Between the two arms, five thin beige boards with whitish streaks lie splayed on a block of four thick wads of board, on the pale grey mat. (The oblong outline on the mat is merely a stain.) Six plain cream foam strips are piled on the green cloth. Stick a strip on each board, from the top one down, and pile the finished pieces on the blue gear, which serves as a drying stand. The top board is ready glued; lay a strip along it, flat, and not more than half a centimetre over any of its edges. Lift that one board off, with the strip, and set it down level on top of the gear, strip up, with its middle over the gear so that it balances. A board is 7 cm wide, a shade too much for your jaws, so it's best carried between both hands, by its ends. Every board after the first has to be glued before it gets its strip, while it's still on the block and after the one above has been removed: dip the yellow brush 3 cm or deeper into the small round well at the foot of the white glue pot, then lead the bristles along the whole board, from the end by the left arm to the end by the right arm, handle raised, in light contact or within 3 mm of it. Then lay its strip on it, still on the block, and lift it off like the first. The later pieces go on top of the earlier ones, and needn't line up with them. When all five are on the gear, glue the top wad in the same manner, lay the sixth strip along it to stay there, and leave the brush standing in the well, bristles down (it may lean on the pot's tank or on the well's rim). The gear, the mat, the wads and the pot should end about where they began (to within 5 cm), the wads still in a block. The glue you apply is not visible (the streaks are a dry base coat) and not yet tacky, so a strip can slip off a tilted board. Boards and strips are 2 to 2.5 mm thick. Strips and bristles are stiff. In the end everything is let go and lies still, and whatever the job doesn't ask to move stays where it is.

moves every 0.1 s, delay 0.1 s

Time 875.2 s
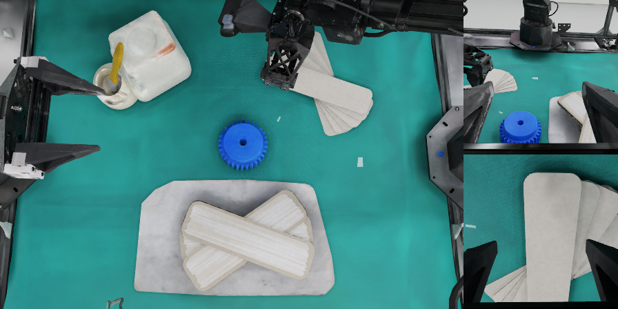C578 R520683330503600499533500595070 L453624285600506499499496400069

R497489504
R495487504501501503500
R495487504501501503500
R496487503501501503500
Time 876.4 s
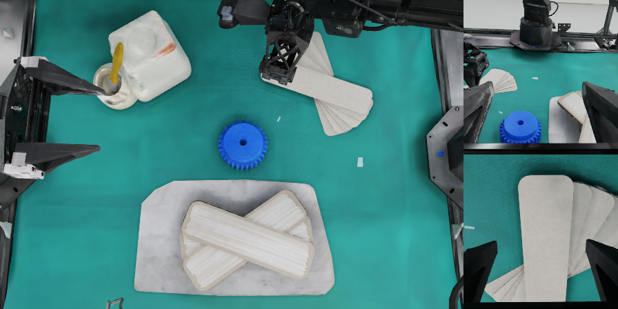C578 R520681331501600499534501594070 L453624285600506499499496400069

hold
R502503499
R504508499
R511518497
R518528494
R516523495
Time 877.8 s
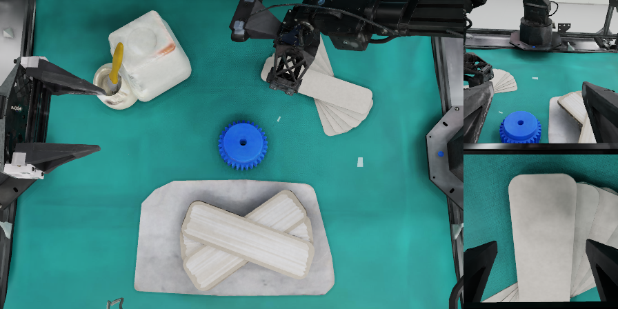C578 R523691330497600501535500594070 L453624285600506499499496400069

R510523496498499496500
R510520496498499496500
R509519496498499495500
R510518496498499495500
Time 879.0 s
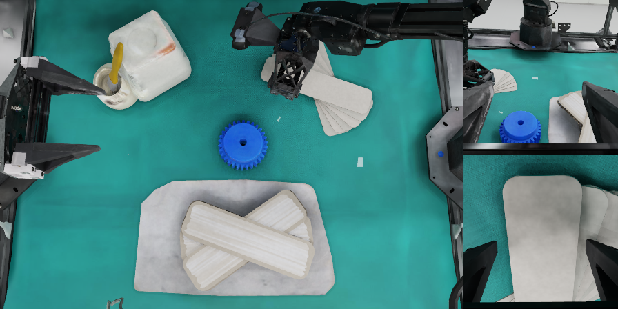C578 R524697330499600500534500594070 L453624285600506499499496400069

R503504497
R503503498
R503502499
R502502499
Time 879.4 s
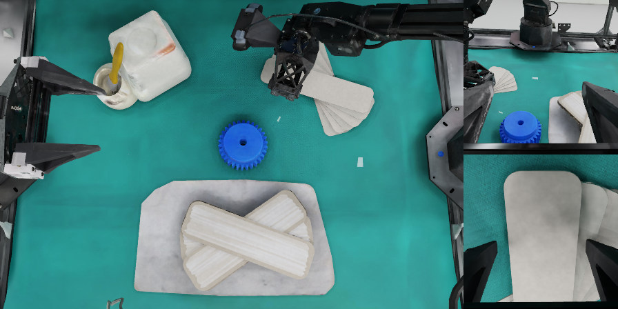C578 R525697330500600500534500594070 L453624285600506499499496400069

R502502499
R502501499
R502501499
R502500499
R502499499
R502499499499500499475
R501499499499500499475
R500499498499501500486
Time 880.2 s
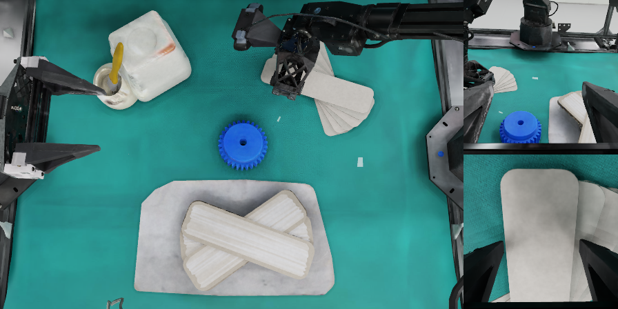C578 R526697330501600500533500594048 L453624285600506499499496400069

R499499497
R498499497
R498499497
R498499497
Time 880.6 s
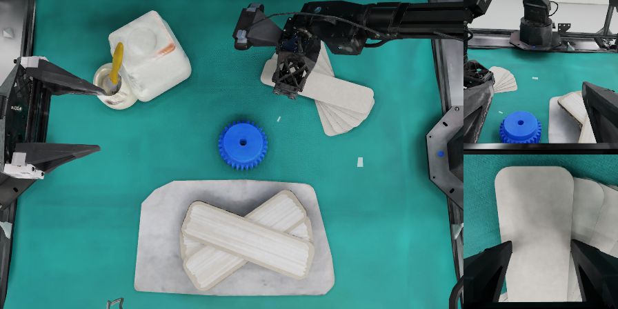C578 R526697330501600500534500594046 L453624285600506499499496400069

R499499498
R499499498
R499499498
hold
R498495499
R499491499
R498478497
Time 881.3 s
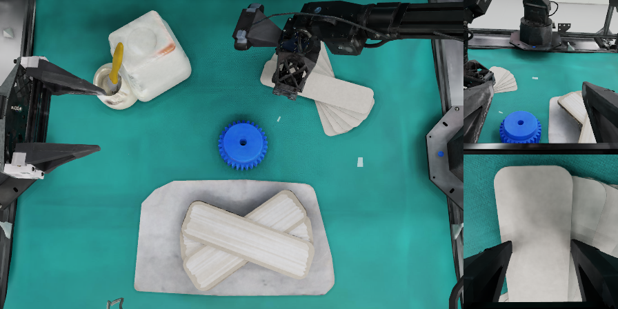C578 R526697329503600498534501594046 L453624285600506499499496400069

R496466496
R489462488
R481463481503500504500
R481471481503500504500
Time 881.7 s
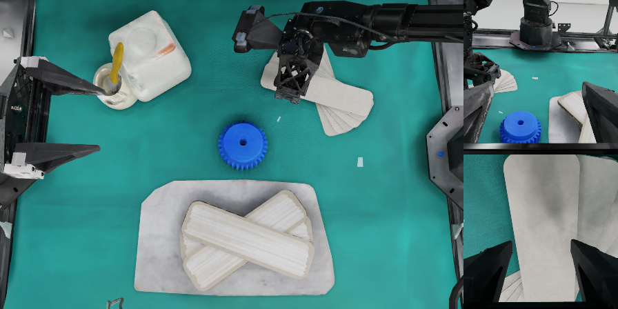C578 R526690323505600497534501594046 L453624285600506499499496400069

R480473479502500504500
R478474477502500504500
R476473473502500504500
R481477482503499504500
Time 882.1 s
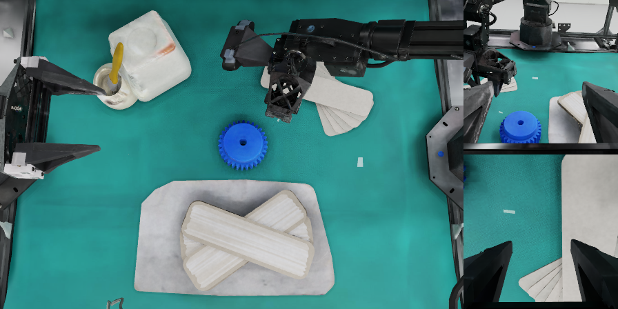C578 R520685311506600497534501594046 L453624285600506499499496400069

R480478481502500505500
R478479479502501505500
R476478473502500505500
R480481480502499504500
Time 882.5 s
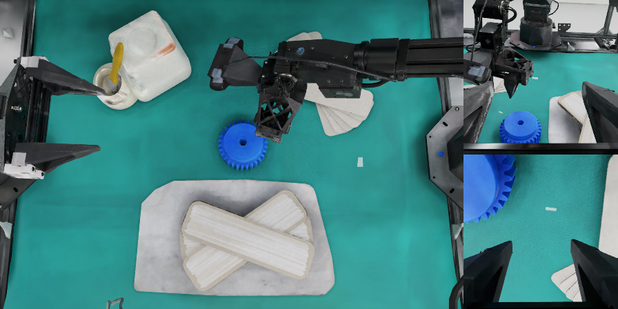C578 R516682302504600498534500594046 L453624285600506499499496400069

R480484479502500503500
R478487477501501503500
R476488471501501503500
R481490479501499503500
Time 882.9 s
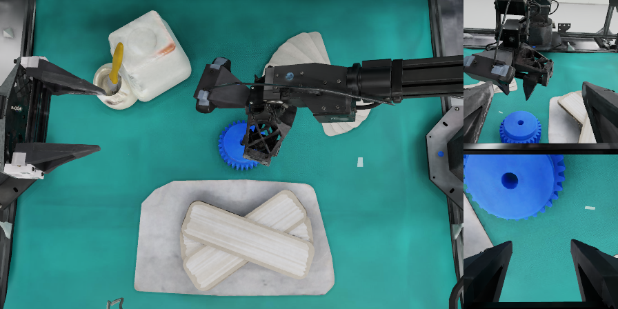C578 R510679292504600499535500594046 L453624285600506499499496400069

R480491479501499503500
R478492477
R475492470
R480493478
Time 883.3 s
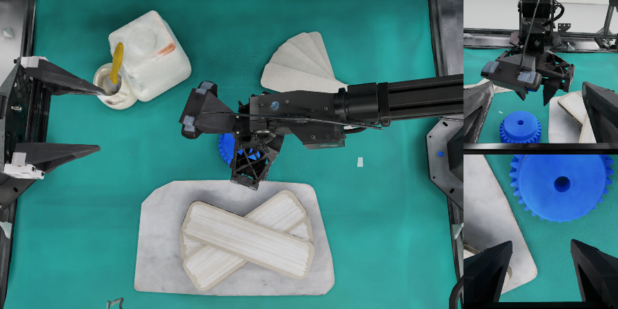C578 R505678282504600499534500594046 L453624285600506499499496400069

R480493478
R476493476501501503500
R474494470501501503500
R480494477501500503500
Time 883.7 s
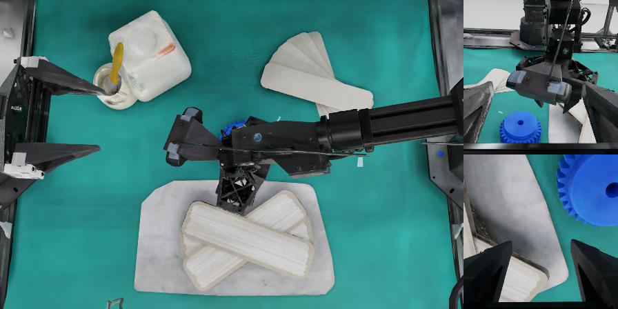C578 R500678272504600499535500594046 L453624285600506499499496400069

R480495478501500503500
R477497476501501503500
R475497473501501503500
R480495479501500503500
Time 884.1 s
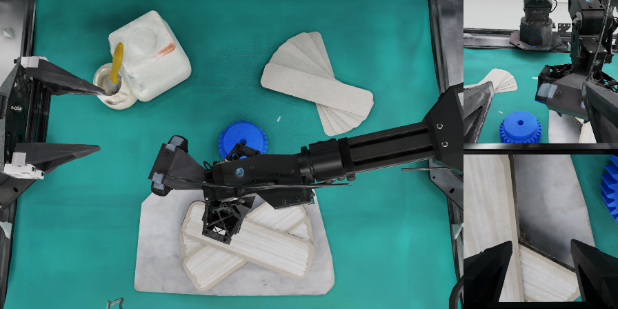C578 R495680262505600499535499594046 L453624285600506499499496400069

R483497483501500504500
R483499487501501504500
R483499489501501504500
R484498490500500503500
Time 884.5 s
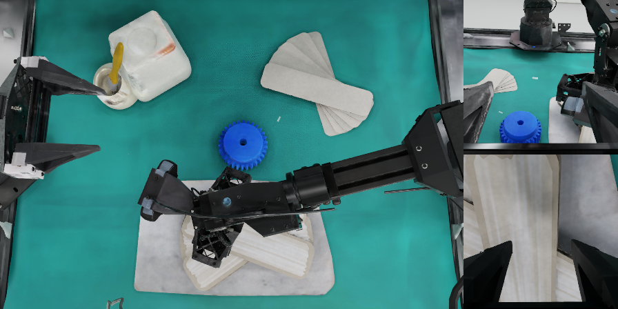C578 R492683255504600500535499594046 L453624285600506499499496400069

R487495495500500503500
R489496500500501504500
R490498503501501504500
R490499503501501504500
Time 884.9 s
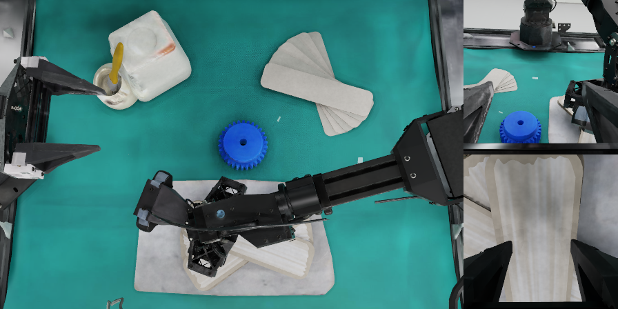C578 R490684252504600500535499594046 L453624285600506499499496400069

R491500502501500503500
R491498503500500504500
R492498504500500504500
R492499505500500503500
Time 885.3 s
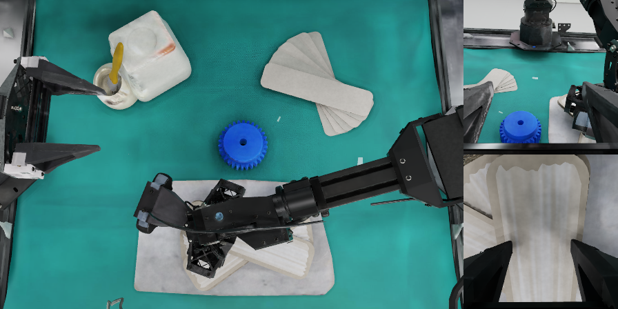C578 R490687252503600500535499594046 L453624285600506499499496400069

R495498505
R495496505
R494496505
R495496505
R494496505
R495496505
R496497504
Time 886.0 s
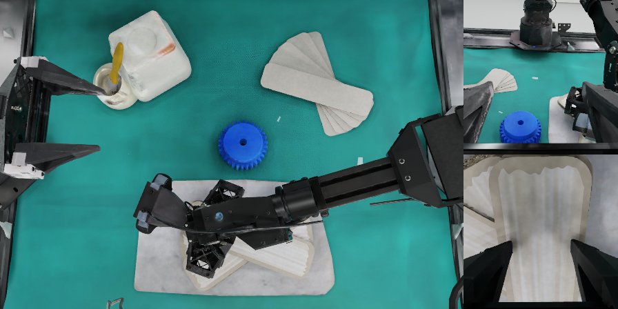C578 R490687252503600499534499594046 L453624285600506499499496400069

R496497504
R496497504
R497496503
R498497502
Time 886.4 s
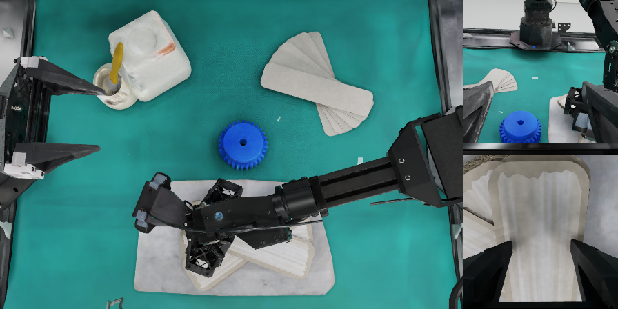C578 R489687253502600500535499594046 L453624285600506499499496400069

R499497499
R500498499
R500498498
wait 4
R501492501500500500525
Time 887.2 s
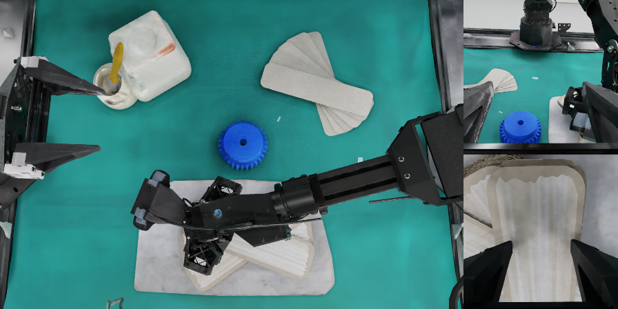C578 R488686253502600500535499594046 L453624285600506499499496400069

R502483503500500500525
R507480516500500501514
R511478527
R510483527
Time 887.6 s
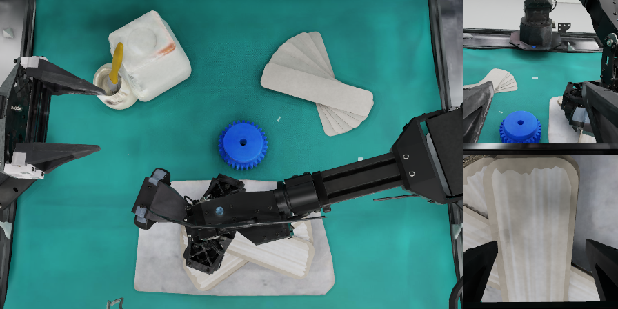C578 R490682256502600500533499594070 L453624285600506499499496400069

R512489530
R516492533500499500500
R518492538
R514494530
